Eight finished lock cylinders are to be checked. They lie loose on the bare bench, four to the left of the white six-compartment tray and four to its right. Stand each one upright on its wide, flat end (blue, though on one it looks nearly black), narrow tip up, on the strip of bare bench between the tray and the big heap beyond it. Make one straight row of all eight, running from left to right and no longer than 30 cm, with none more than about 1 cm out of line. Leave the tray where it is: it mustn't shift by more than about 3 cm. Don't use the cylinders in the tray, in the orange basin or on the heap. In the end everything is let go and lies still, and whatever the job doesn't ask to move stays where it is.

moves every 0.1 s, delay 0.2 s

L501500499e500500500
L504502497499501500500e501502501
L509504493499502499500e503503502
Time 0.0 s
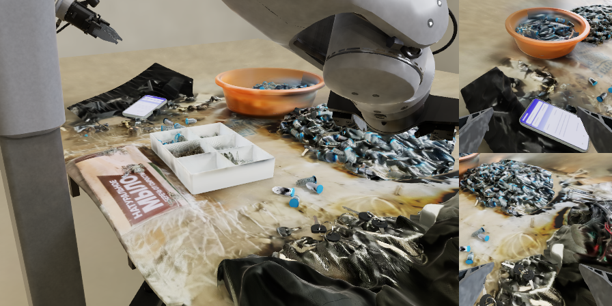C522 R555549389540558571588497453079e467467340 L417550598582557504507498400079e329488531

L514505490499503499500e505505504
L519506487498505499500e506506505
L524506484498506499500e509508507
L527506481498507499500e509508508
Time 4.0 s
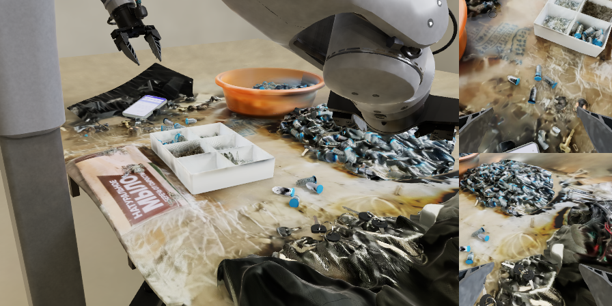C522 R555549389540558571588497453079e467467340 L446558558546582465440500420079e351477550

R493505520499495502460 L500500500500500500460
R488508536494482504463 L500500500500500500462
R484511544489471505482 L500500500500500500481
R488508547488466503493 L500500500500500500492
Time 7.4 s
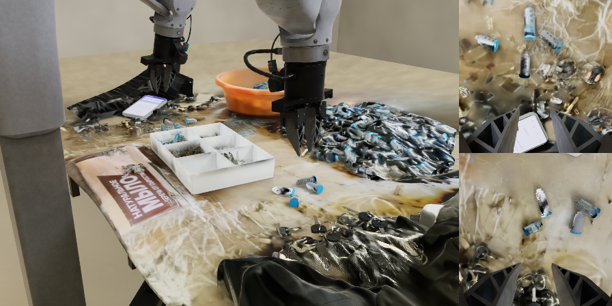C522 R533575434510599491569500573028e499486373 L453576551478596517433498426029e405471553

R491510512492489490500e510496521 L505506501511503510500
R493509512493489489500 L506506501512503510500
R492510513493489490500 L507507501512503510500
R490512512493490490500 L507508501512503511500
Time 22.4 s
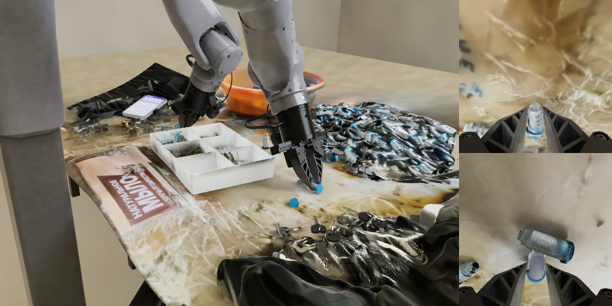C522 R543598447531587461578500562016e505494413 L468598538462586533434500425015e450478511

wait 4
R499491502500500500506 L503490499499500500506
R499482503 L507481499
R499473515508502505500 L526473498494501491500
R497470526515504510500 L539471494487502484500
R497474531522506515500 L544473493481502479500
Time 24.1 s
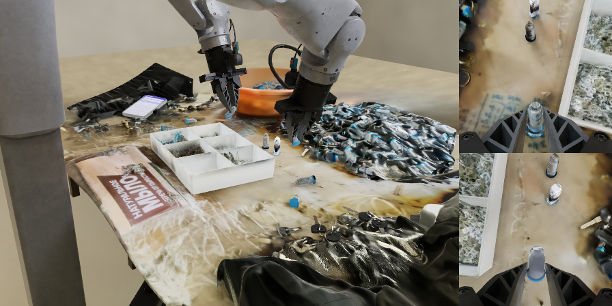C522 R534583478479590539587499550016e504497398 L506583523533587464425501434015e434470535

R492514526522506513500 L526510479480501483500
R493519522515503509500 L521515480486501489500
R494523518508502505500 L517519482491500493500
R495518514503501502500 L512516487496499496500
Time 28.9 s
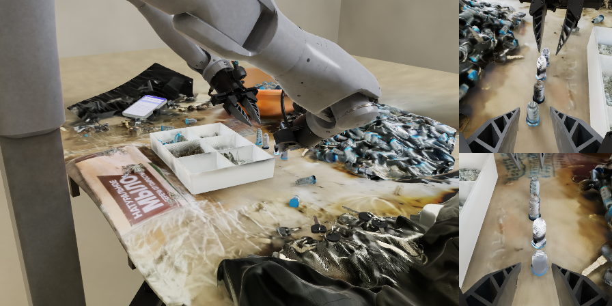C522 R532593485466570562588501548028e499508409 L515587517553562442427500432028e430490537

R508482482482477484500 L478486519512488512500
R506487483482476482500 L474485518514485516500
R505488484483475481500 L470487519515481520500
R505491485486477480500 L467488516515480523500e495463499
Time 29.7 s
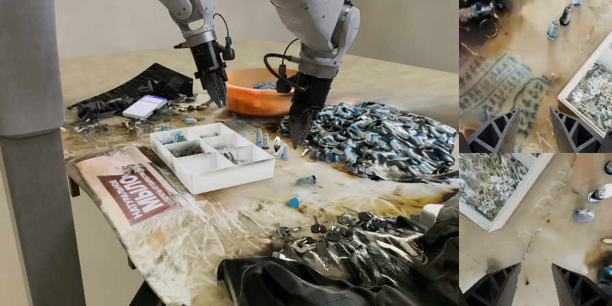C522 R537585470491600504540500591028e506490406 L491580531520598492470499405028e426461541

R501497486494481481500 L461499511505478530500
R502498486496480481500 L464504510503482525500
R502499485498480480500 L470507508502486520500e521510480
R501500483499480480500 L474507506501489515500e524504473
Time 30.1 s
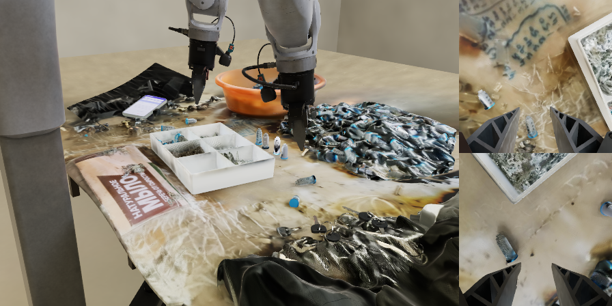C522 R538584465521598497513500599028e507485400 L475579534480598498501498400028e434460534

R500502482500480480500 L479506508501493511500
R501505482501482482500 L477508509501494510500
R500508481502484484500 L475512508501494510500e519511473
R499512483501491491500 L478517507502497507500
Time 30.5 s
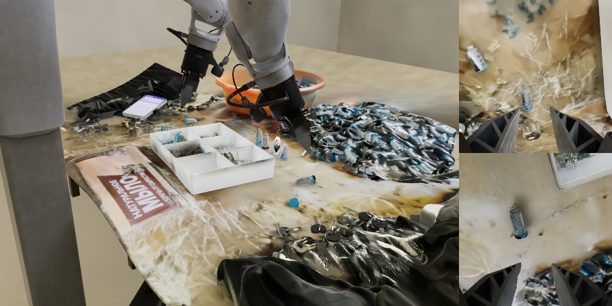C522 R540584460549587508483500599028e506483392 L466582535464593492515497401028e441464526

R497517485500497498500 L485520507502500503500
R500511493 L492512502
R501505495 L496504502e502502496
R501501498 L499500503e502499496
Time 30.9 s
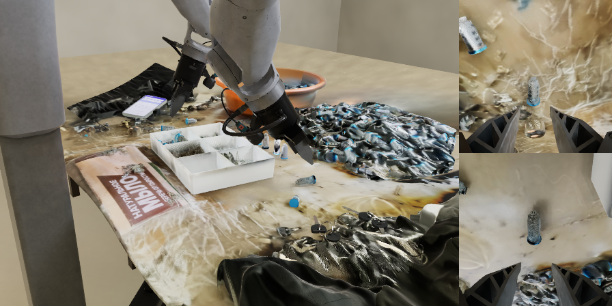C522 R540588455555582515475500597028e505484388 L460589536458590492518499402028e445468521

L499500503
L499500502
L499500502
hold
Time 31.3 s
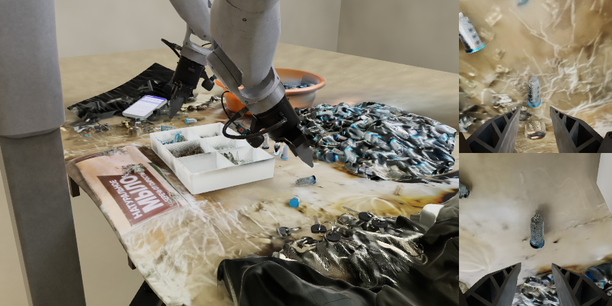C522 R540588455555582514475500597028e505484388 L460589536458590492518499402028e446469520

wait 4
R499507501 L500507500
R499514501 L500514499
R498518502 L499517499
R498518502 L499517500e505515491
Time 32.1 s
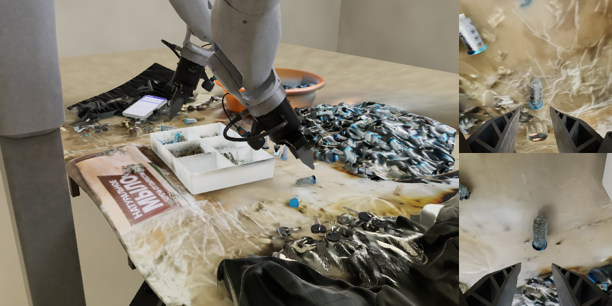C522 R541591455555582514475500597028e505485389 L459591536458590492518499402028e446471519

R498515501 L500514500e505513490
R498512501 L499512501
R498508501 L500508500
R498506501 L500506500
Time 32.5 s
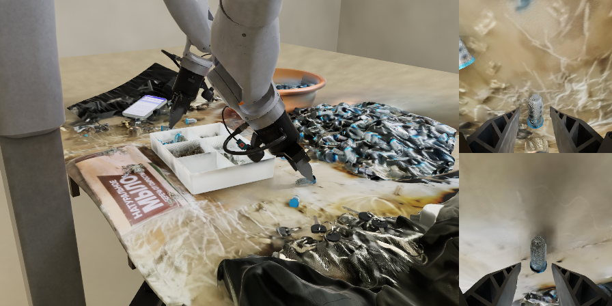C522 R541596455555582514475500597028e505488391 L459597536458590492518500402028e447476518

R499503501500500500472 L501503500501500499472
R499501501500500500472 L500501500501500500472e502500495
R499500502500500500484 L499499500500501500484
R499500502500500500484 L500499501500501500486
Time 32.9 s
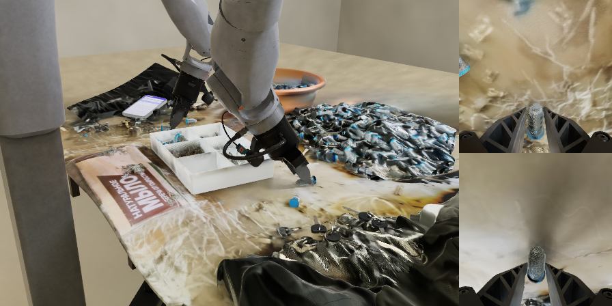C522 R540598455555582514475500597016e505489392 L459598536459591492518500402015e447477517

R499500502500500500484 L500499501500500500486
L500499501500500500486
hold
hold
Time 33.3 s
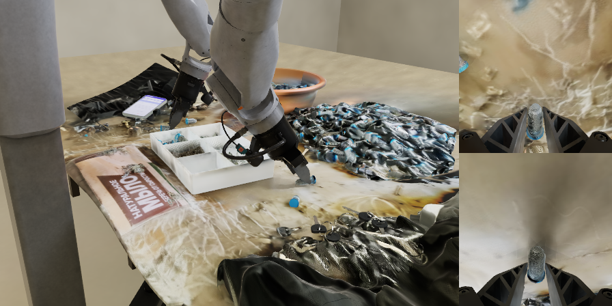C522 R540598455555582514475500597016e505489392 L459598536458591492518500402015e447477517

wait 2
R499491501500500500506 L505491500500500500506
R499482502 L509481499
R500475508499508508500 L526475498501506492500
R500473512497517517500 L540474496502512484500
R504475520500521520500 L545478494502517478500
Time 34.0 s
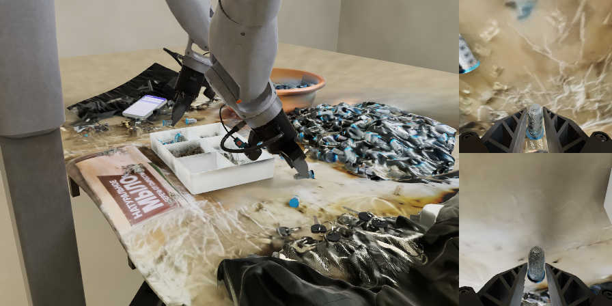C522 R538592455547588506484501599016e506487393 L466591536466594495512499401015e448469515

R504482520501522522500 L543483493501519476500
R503489516502523523500 L536488491498519476500
R503491516504523522500 L534491491496519476500
R501495513506523522500 L530494490494518477500e488487518
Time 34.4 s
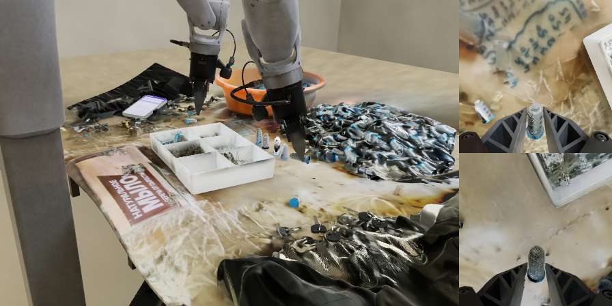C522 R538586461520598497513500599016e507486398 L483586534496600501487500401015e447458514

R501497513507523522500 L529495489493518477500e487495523
R501498512510524522500 L529497487490518476500
R501499513512525522500 L529499487488519476500
R501501511515526522500 L527503486485520477500
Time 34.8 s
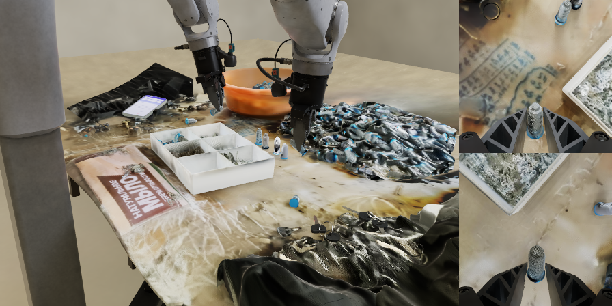C522 R536584468483598510549500587016e506491403 L499583529534593484456500410015e442458522

R500503513517527522500 L527505487484520477500
R500505511519527520500 L523507488485517481500
R500506511521527518500 L519510488487514485500
R500509509523528516500 L516510489489511489500
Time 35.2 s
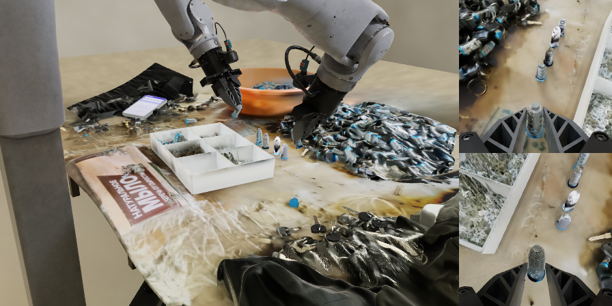C522 R536583475465584541575499566016e504498402 L509583524550574456434500425015e439469529

R501512508524528514500 L513512490491509491500
R498520508519522510500 L512514490493505494500
R496526509515516507500 L510517489495503496500
R495522508508508504500 L507516491498502498500
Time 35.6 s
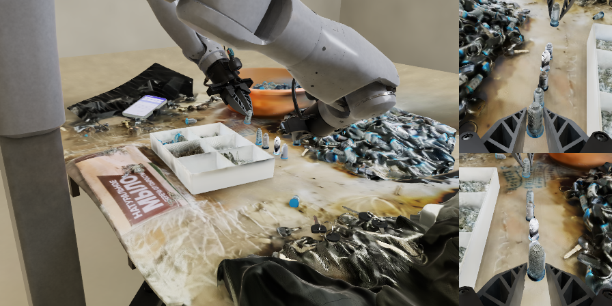C522 R537586481474558577594499533016e499508397 L515586520552561440425500434015e437488531

R495518505502502502500 L504516493
R499507504 L502509496
R499502502 L500504496
L500501498
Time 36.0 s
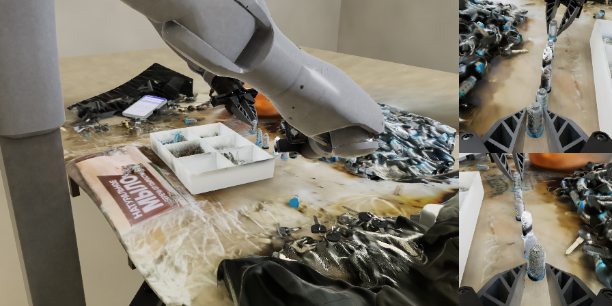C522 R536593483477552583596500526016e495514400 L517591518552559438423501436015e436498528

hold
R502500498
R502500499
hold
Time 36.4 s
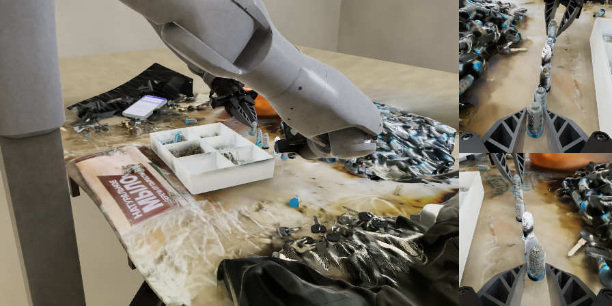C522 R535593483477551583596500526016e495515400 L517591518552559438423500436015e435499528

hold
hold
R500502501500500500508 L500505500500500500508
R500505501 L500509500
R499506501 L499511499
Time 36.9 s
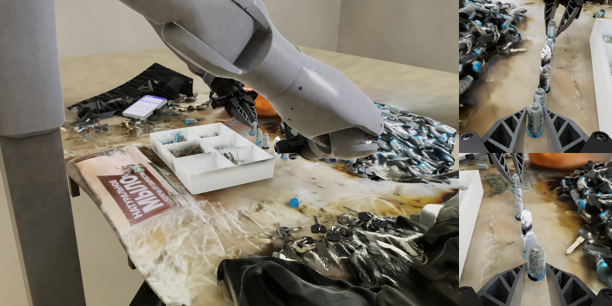C522 R536593483477552583596500526016e495515401 L517591518552559438423501436015e435501527

R499506501 L499511499
R499505500 L500508500
R499504500 L499506501
L496506502
